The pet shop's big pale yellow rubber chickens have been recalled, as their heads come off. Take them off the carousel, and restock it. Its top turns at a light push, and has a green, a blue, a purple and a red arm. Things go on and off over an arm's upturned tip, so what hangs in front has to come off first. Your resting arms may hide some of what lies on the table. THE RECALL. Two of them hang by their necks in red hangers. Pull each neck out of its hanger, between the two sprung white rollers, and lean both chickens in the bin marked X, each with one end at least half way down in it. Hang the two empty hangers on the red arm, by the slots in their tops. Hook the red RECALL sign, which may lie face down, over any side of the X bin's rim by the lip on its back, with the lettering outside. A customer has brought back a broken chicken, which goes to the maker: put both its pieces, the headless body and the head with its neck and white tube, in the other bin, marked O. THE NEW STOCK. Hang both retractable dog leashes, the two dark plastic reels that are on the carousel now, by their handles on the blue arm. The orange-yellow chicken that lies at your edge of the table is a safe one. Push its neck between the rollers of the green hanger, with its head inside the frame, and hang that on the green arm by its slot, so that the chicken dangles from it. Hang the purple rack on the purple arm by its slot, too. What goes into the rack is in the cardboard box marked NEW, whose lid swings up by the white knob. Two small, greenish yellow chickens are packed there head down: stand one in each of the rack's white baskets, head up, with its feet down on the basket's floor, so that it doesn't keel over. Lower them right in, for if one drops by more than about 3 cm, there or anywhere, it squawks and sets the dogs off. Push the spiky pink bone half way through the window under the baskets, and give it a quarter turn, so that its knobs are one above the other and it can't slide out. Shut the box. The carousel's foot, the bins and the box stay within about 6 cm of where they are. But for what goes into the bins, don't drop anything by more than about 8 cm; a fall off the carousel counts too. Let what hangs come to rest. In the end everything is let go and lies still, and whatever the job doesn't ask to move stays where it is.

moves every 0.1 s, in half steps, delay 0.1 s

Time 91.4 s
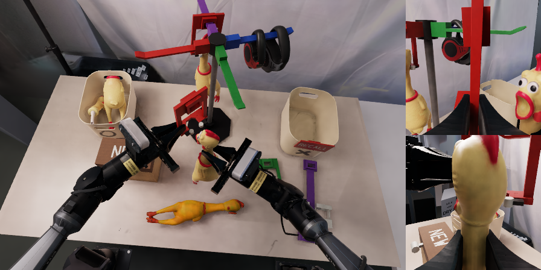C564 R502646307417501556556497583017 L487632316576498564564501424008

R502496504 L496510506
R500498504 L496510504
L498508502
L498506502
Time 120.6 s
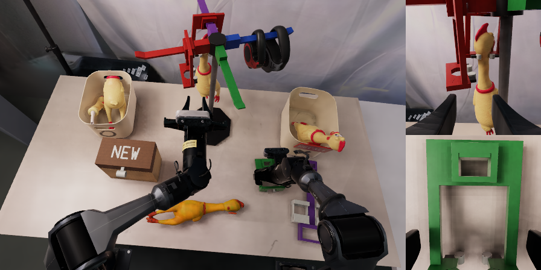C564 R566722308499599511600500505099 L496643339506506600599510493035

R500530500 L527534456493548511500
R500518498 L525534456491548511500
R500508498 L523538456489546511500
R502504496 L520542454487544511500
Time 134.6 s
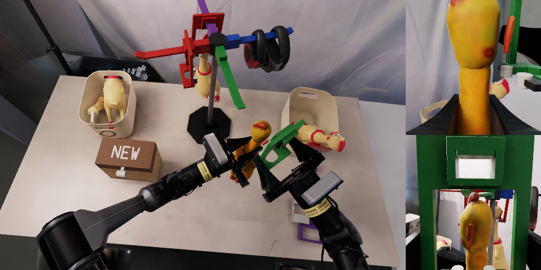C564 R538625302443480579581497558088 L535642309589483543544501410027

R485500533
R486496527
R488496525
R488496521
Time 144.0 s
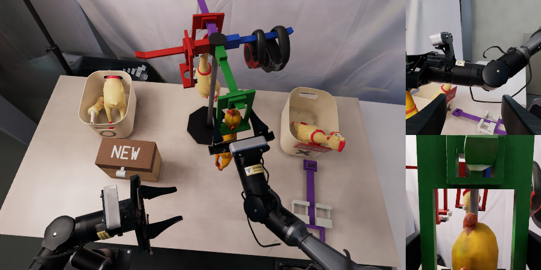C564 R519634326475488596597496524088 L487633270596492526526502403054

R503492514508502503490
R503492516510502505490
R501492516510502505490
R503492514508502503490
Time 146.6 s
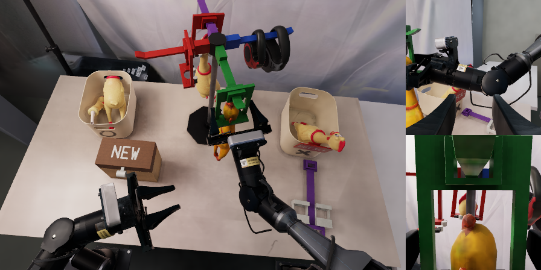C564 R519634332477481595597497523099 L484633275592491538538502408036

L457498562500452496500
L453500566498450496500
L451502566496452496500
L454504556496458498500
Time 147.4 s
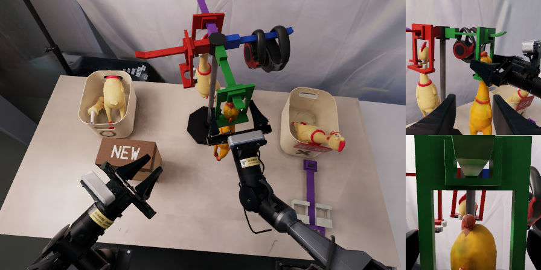C564 R519634332477481595597497523099 L471633293565492576576496435036

R507512461 L480496528498478500500
R503510438498500500500 L480496530498476500500
R496504422496504502500 L479496532500474500500
R495498444 L484494521500480500500
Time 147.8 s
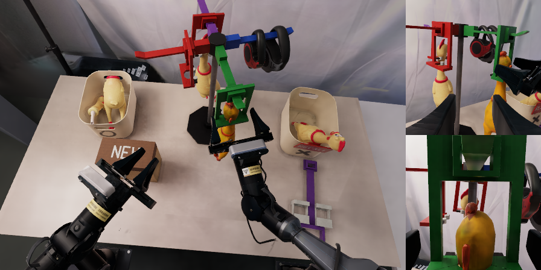C564 R518636323476482595597496523099 L469634298557495582582495443036

R477488458492508501500 L474490530502474500500
R455480468488510501500 L467490539500466500500
R451476470488510501500 L467490539500468502500
R448462482486512501500 L463494539500466504500
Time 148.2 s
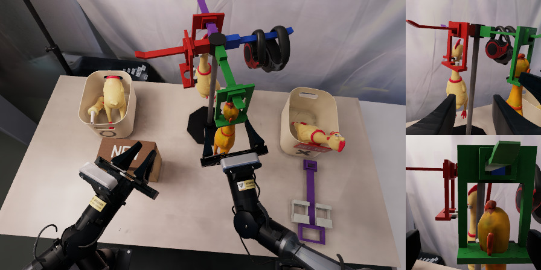C564 R512633316479487597598497521099 L465633303545496589589494455036

R441456495482514499500 L463496539498464504500
R442458503482512497500 L467496537500466504500
R449452510480510498500 L461494539500460506500
R455446520478510496500 L459494543500456506500
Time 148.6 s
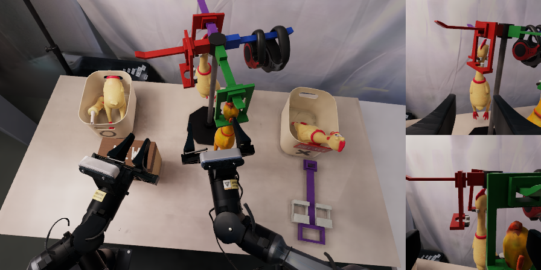C564 R503625315485495599599499515099 L461633309529498596596495471036

R469462517484506497500 L468494531500468504500
R485472515486502497500 L472496524500472506500
R495476518488502497500 L476498520500476506500
R508482519492498497500 L479494514500480504500
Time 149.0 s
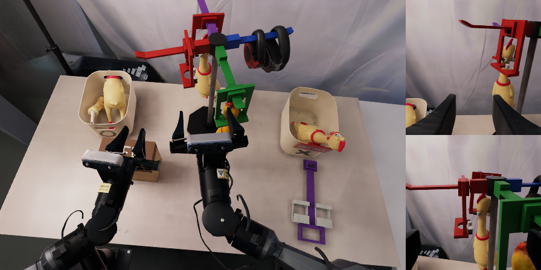C564 R501618318490503599599499510099 L457633314513499599599497487036

R522488518496494498500 L487494507500488502500
R529498512498486498500 L492496503500494502500
R537498507498480500500 L494496500
R545498504500474500500 L494496498
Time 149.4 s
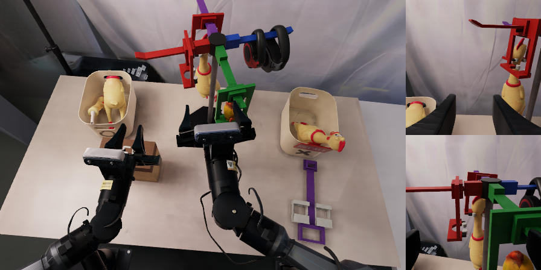C564 R506617320485505599599498515099 L456633315509501600600498491036

R552498504500470500500 L494496498
R559498509500468500500 L496496498
R561498513502468500500
R562498525502478500500
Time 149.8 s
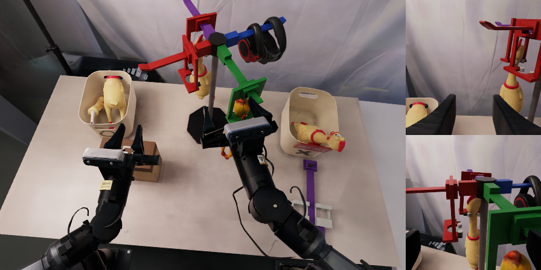C564 R517617322471506595596498529099 L456633315507500600600499493036

R561498533502488500500
R558500543500502500500
R558500551498510500500
R557500560498514500500
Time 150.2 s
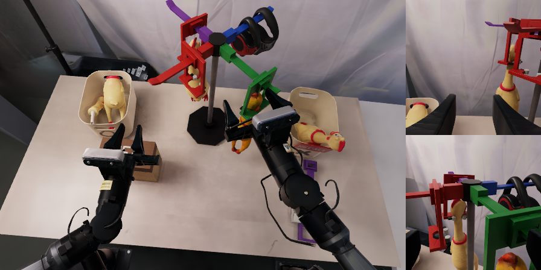C564 R527617328469505595595498532099 L456633315507500600600499493036

R553500566498516500500
R548498570498512500500
R544498573500510500500
R542498571500496500500
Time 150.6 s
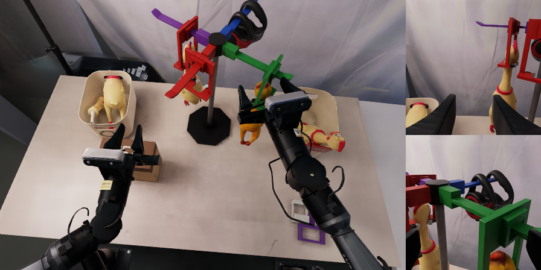C564 R537617339478506597597497522099 L456633315507500600600499493036

R538498567500482502500
R531498564500464500500
R525496560504454502500
R519494559504450504500
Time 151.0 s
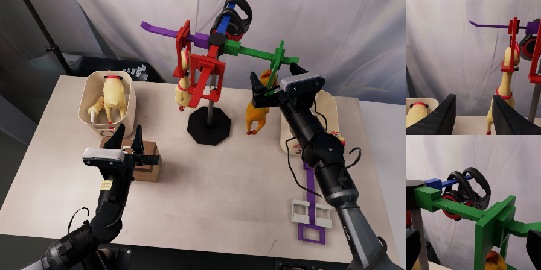C564 R544617350466507594594497535099 L456633315507500600600499493036

R514496551504452502500
R507496536502462502500
R502496528500468502500
R500496526500472502500
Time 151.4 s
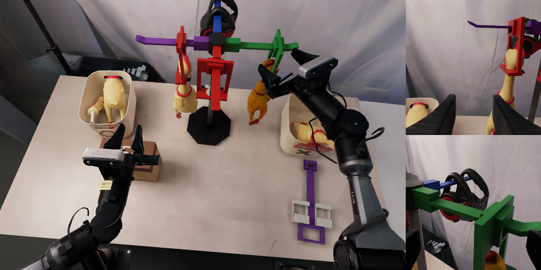C564 R547618358447506584584496554099 L456633315507500600600499493036

R502496526500474502500
R502498522500478502500
R501498512500486502500
R501500510498488502500
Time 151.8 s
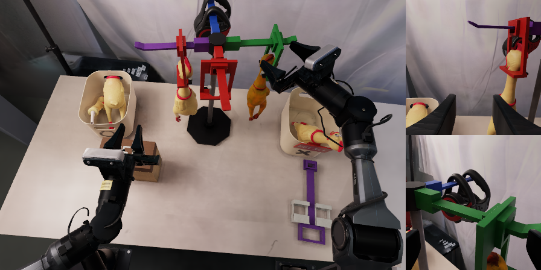C564 R548617362438506578578496563099 L456633315507500600600499493036

R501498512498486502500
R501498516500484502500
R501500518500484502500
R501500514500488502500
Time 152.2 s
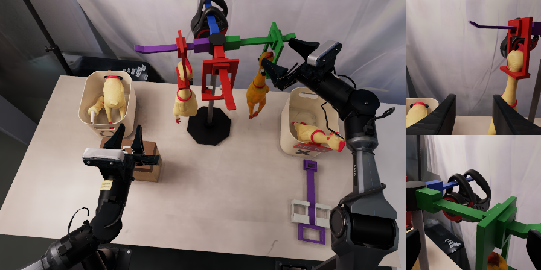C564 R548617364433505574574496568099 L456633315507500600600499493036

R500500506498492502500
hold
hold
hold
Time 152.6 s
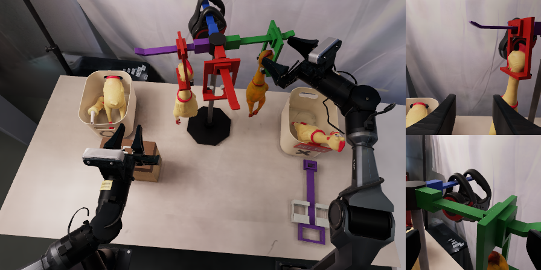C564 R548618365431506572572497569099 L456633315507500600600499493036

hold
hold
hold
hold
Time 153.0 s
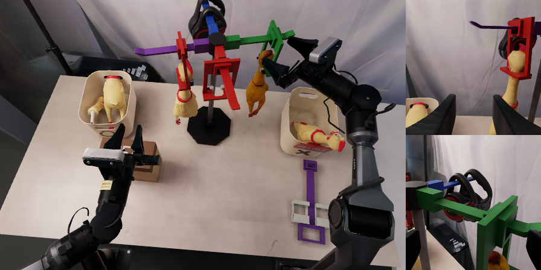C564 R548618365430506571571497570099 L456633315507500600600499493036

hold
hold
R512498481 L511500509
R525498460 L522500518500496500500
R534500443494506496500 L537502533500494500500
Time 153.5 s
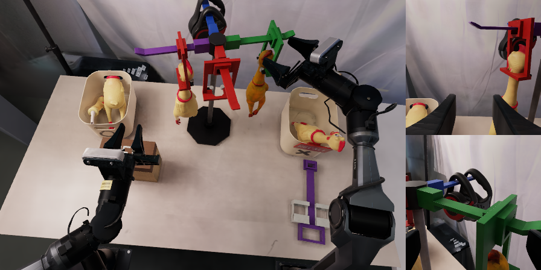C564 R550619363430506571571499570099 L456632315507499600600498493036

R535498433489512491500 L548504542500492502500
R527498438483520487500 L560504549502492500500
R522504446477524486500 L566502553502492500500
R519510460475532486500 L567500555502490500500
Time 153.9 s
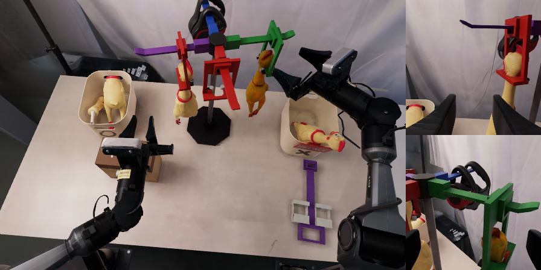C564 R554617353436515575576499565099 L465633323502500600600499498036

R520514470475536486500 L567502557502490500500
R520516474479540488500 L567502557502490500500
R514516473483540489500 L567504557500490500500
R516514471487542491500 L562504553500490500500
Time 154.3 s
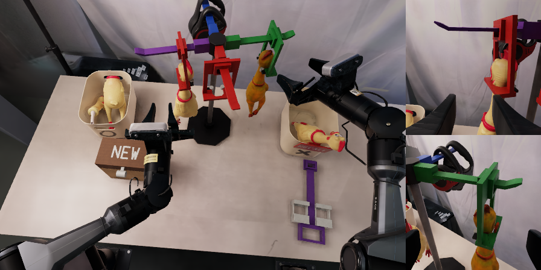C564 R558619348454530583588501548099 L476632332496499600600499504036

R518510468491542493500 L556506550498490500500
R521510464500544494500 L545508540498490502500
R521508462505544494500 L539508533498492502500
R523506458516540495500 L524508520
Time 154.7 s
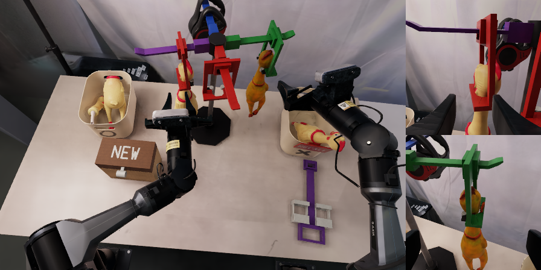C564 R560622342475536590596500527099 L485633340491500600600498509036

R524504454522536494500 L511508511
R526502448532528495500 L502508504
R526498444538522499500 L502506504
R523498432544508500500 L502508504
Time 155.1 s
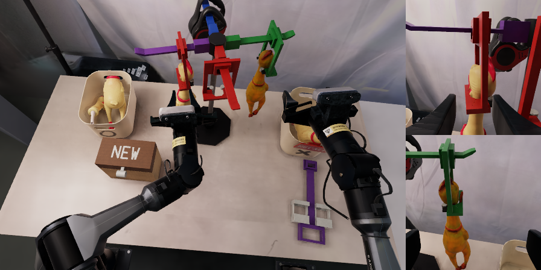C564 R566624333495526596600495507099 L486633340490500600600499510036

R516498428546498502500 L502506504
R505496443538492501500 L502506502
R506494451530490504500 L500504502
R506494455526488502500
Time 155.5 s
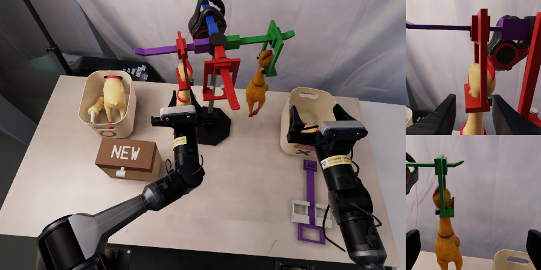C564 R569626324495507600600496505099 L486633341490500600600499510036

R502498456522486502500
R497500466516488501500
R494500470510488499500
R494500474506488500500
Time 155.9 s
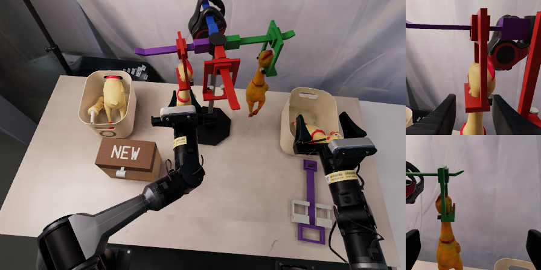C564 R571626319492498600600498508099 L486634341490500600600499510036

R494502474504488500500
R494504476504488500500
R494506476502488500500
R494506476502488500500
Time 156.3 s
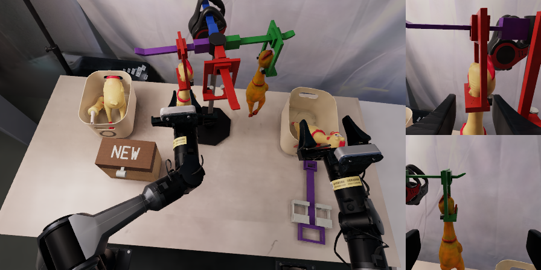C564 R572625316488496599599498512099 L486634341490500600600499510036

R490506481502490500500
R489506487502492500500
R487504491502494500500
R489504493
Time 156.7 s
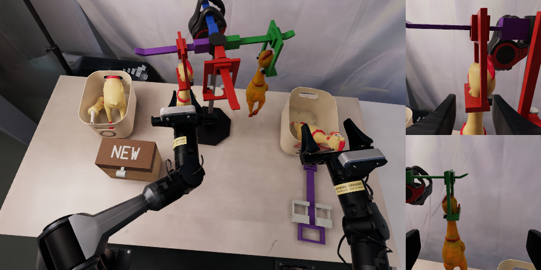C564 R573626315486495599599498514099 L486634341490500600600499510036

R489504493
R489504493
R492502495
R496500496
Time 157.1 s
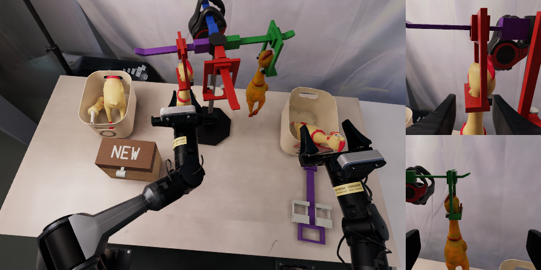C564 R572626314484495599599499516099 L486634341490500600600499510036

hold
hold
hold
hold
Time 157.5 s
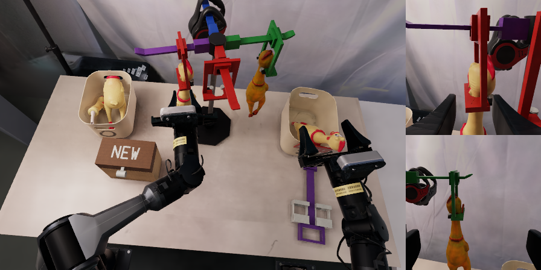C564 R571626314484495598599498516099 L486634341490500600600499510036

hold
hold
L506500520
L511500537
L511498537
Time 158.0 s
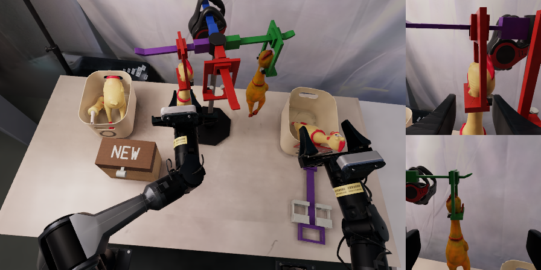C564 R571626314484495598599498516099 L487634343490500599599499510036

L509498537
L507496534
L505494534
L506494526
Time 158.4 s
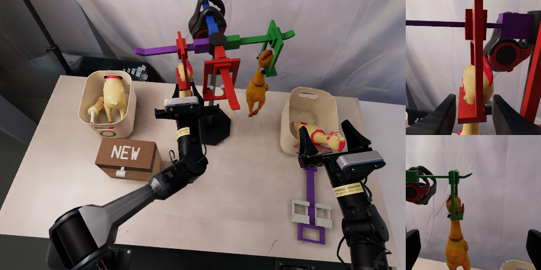C564 R571626314484495598599498516099 L488635348489501599599499511036

L504492522
L504492520
L502492520
L502492520
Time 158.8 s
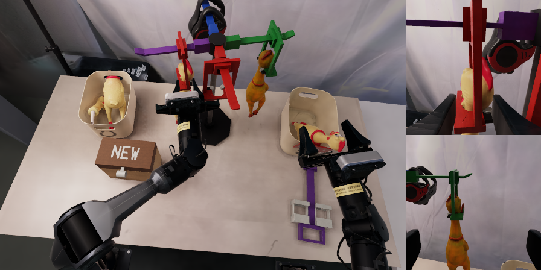C564 R571626314484495598599498516099 L488635352489501599599499511036

L502494520
L503494518
L503492512
L503492508
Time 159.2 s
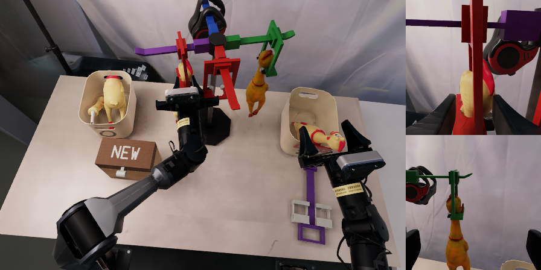C564 R571626314484495598599498516099 L488635354489501599599499511036

L502492504
L502492502
L504492502
L504492502
L502494502
L500496502
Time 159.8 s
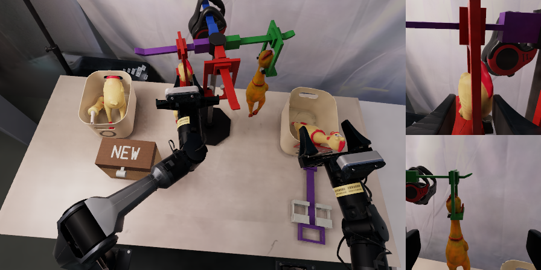C564 R571626314484495598599498516099 L488634354490501600600499510036

hold
hold
hold
hold
L500498500502500500464
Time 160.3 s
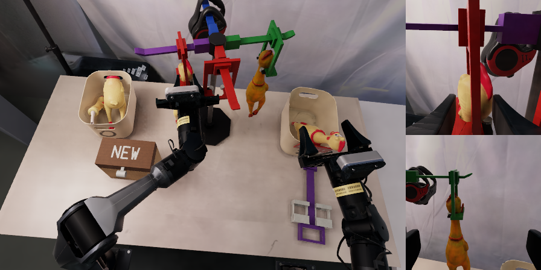C564 R571626314484495598599498516099 L488634355490500600600499510036

L500500500502500500464
L500500500500500500479
L500502500500500500493
L500500500500500500493
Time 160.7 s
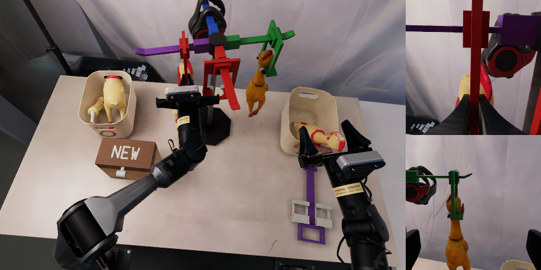C564 R571626314484495598599498516099 L488634355491500600600500509008

L500502500500500500493
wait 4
R485504493498494498460 L494498504506500502493
R471510488498488498460 L489496509514500501493
R450516478498478498473 L481494512518498503493
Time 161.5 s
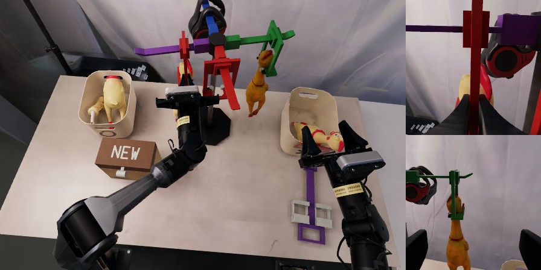C564 R570627313481496598598497519062 L488634355492496600600501508008

R431522469498470498493 L475492512522498502493
R419524464498466500500 L454490504516496501493
R413524461498462500500 L435490495512496499493
R438516473498474500500 L445488494506496498493
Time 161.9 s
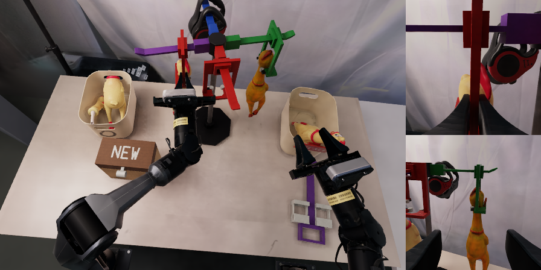C564 R560630308467496594594497533059 L484635356493489599600503507008

R437516471498472500500 L439488491504496496493
R429520468498470500500 L435488489504496496493
R444516474498476500500 L447488490504498496493
R437518471498474500500 L443488489504498496493
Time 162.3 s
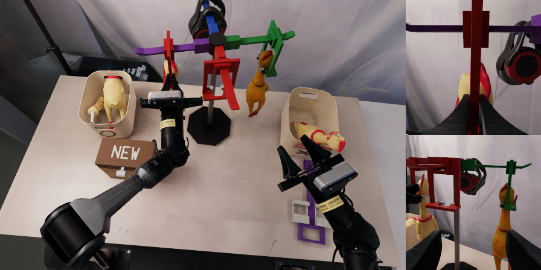C564 R550633304453497588588497546059 L475635355491489599600503509008

R431520467498470500500 L439488487
R444516472500476500500 L451488490
R439516471500474500500 L455486492502498500493
R433520467500470498500 L457486491500498506493
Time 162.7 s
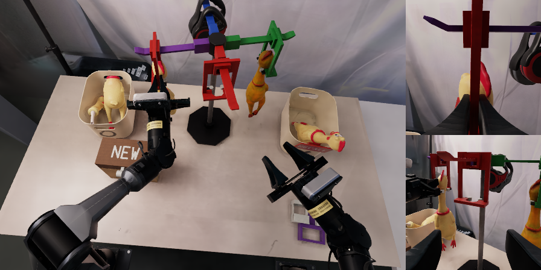C564 R542636300443498582582497557059 L468635354492489599600503509008

R448514474500476500500 L467486491
R442516473498474500500 L463484491501496510493
R433520469498472500500 L461482491501496514493
R446518476498478500500 L467482491501498512493
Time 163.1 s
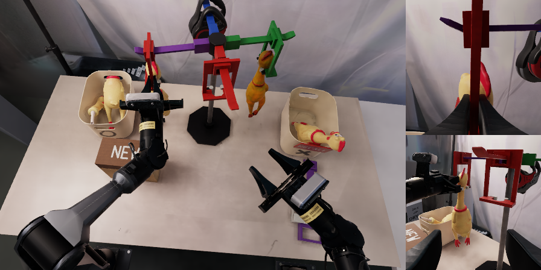C564 R532637295431498572572496569059 L464634353493490599599508508008

R446518476498476500500 L463478491503498510493
R440520475496474500500 L459476489503496508493
R440522473496474500500 L451474490502496506493
R444520474496476500500 L449472488504496504493
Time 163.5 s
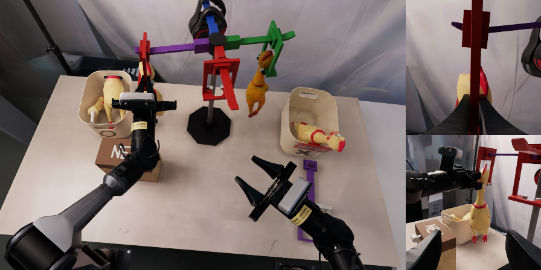C564 R523640290422500562562495578059 L459633353494491599599514507008

R465512485498486502500 L451474488504496496493
R481508493498492502500 L455474488505496490493
R492506501 L457474483507500483493
R494504500 L458474479507504481493
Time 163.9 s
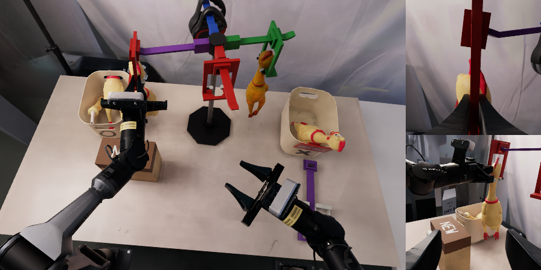C564 R519642289418500558558496582059 L453632351493491599599512508008

R496504500 L463472465507516481493
R496504500 L468468450507526483493
R496502500 L479462441509536485493
L491458439509542489493
